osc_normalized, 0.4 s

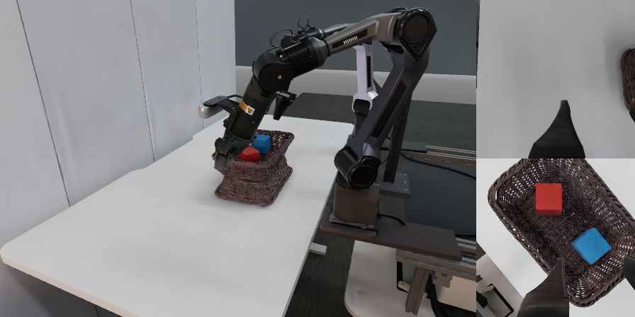R 282 23 232, 23 25 -94, 76 -65 1, 67. L 271 380 216, 44 -2 -90, -2 -100 1, 68. Camera -13 976 505, 36 -84 -40, -92 -39 -1

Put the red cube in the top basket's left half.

[-0.030, -0.136, 0.045, 0.000, 0.000, 0.000, -0.37, 0.000, 0.000, 0.000, 0.000, 0.000, 0.000, -0.37]
